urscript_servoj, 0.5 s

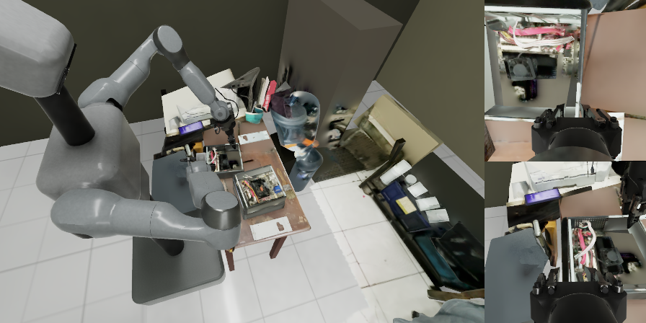R joints 29 68 -97 113 88 -15 14, 322 159 74, 10 63 -77, 99 -16 0, 50. L joints -53 -55 129 -95 35 -21 19, 501 281 47, 18 -3 -98, 8 100 -1, 31. Camera 325 -527 1024, 16 57 -81, 96 -27 0
servoj([0.5109, 1.1868, -1.6988, 1.9778, 1.5329, -0.2601, 0.2530]) # right
rq_move(114) # right
servoj([-0.9284, -0.9606, 2.2444, -1.6544, 0.6080, -0.3639, 0.3233]) # left
rq_move(166) # left

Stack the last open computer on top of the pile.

servoj([0.4622, 1.2129, -1.7060, 1.9558, 1.5183, -0.2413, 0.2798]) # right
rq_move(113) # right
servoj([-0.9267, -0.9620, 2.2606, -1.6400, 0.6690, -0.3920, 0.2838]) # left
rq_move(163) # left
